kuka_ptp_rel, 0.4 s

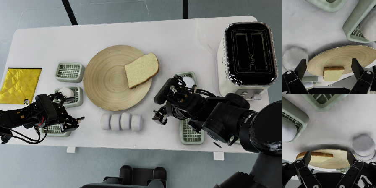R joints 84 -39 -38 94 -90 3 1, 373 -158 89, 34 42 -84, -80 59 -3, 87. L joints -72 42 35 -94 103 2 3, 354 168 85, 40 -42 -82, 84 52 14, 87. Camera 146 -202 863, 32 15 -94, 3 -99 -15

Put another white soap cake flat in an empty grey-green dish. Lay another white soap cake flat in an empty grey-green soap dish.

R: PTP_REL {A1 1.13, A2 7.75, A3 -1.65, A4 -6.07, A5 -14.62, A6 -7.02, A7 16.72}
L: PTP_REL {A1 -3.15, A2 -8.20, A3 3.21, A4 6.66, A5 16.53, A6 7.23, A7 -12.51}
L: GRIP(87.4)
